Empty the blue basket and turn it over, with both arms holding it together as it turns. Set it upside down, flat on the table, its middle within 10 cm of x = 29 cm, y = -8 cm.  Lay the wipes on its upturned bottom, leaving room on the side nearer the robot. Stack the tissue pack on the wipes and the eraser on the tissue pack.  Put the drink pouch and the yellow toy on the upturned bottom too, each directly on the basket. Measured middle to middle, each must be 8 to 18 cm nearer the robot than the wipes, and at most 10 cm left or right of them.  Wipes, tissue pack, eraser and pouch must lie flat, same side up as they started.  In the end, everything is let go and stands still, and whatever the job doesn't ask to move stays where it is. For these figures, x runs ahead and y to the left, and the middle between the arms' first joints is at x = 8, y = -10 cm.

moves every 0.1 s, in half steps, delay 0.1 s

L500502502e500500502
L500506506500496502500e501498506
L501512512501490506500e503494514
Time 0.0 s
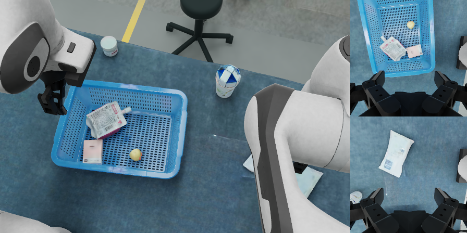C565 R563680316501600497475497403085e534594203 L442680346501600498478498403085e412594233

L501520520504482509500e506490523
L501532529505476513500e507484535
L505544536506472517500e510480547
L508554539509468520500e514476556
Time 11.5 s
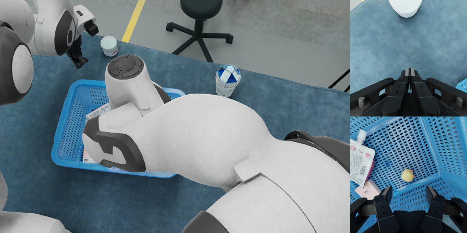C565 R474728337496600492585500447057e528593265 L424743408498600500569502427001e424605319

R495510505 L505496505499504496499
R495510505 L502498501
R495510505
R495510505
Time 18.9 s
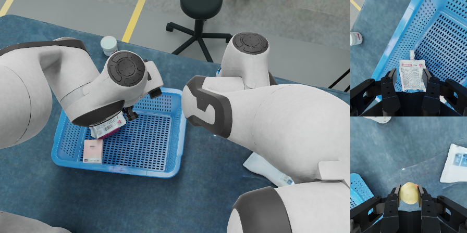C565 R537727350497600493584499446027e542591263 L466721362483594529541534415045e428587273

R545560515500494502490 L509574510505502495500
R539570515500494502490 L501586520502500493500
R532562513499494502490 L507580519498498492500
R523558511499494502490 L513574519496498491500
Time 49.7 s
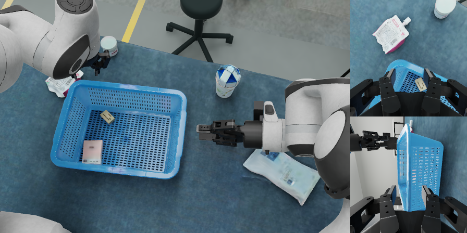C565 R518729344403519511519598498044e573609284 L440717381485598510593511535050e425588282

L534496397508454473506
L527500404508454475500
L520520423507456478500
L513534439506462482500
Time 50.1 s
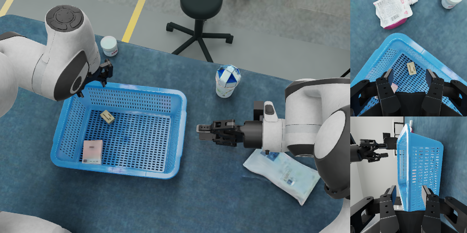C565 R518729344403519511519598498044e573609284 L444718370495599510583498556056e424587274

L509544452506470484500
L507542463505478486500
L505538472502486491500
L505534480500492494500
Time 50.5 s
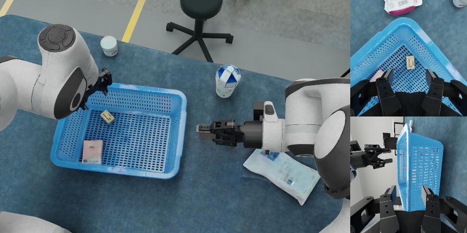C565 R518729344403519511519598498044e573609284 L445723365500599512574492566056e424587273

L505530486501494496500
L503530489
L503528487
L501528487
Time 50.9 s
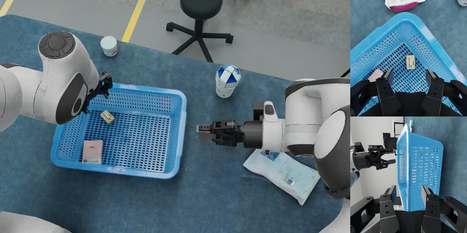C565 R518729344403519511519598498044e573609284 L446726365501599512573491568056e424587276

L500528485
L501520487
L501516487
L499510488
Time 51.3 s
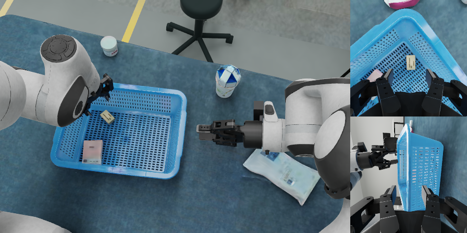C565 R518729344403519511519598498044e573609284 L446729365501599512572491568056e425587278

L499506488
L499504488
L499504488
L499504488
L499504488
L499504488
L499502490
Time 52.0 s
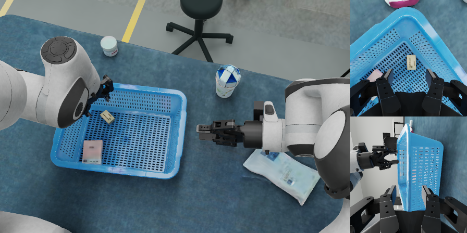C565 R518729344403519511519598498044e573609284 L446730364502599512572490568056e425587279

L500500494
L501498498
L502496500
L502496500
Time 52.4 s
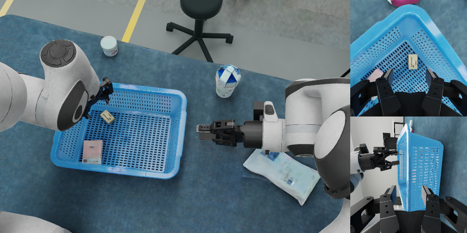C565 R518729344403519511519598498044e573609284 L446730363502599513572490568056e425587279

L502496500
L502496500
L502496500
L502496500
L500496500
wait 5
L504524501503498505500
L511548503508496508500
L514576507509496510494
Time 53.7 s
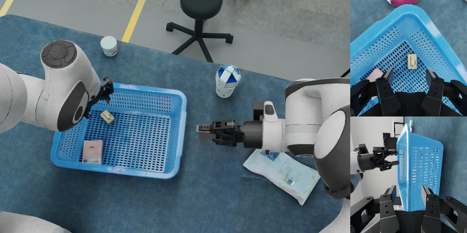C565 R518729344403519511519598498044e573609284 L446731363500599515572490568056e425588281

L513600511506494507494
L512600515503494503500
L506598525
L500594533
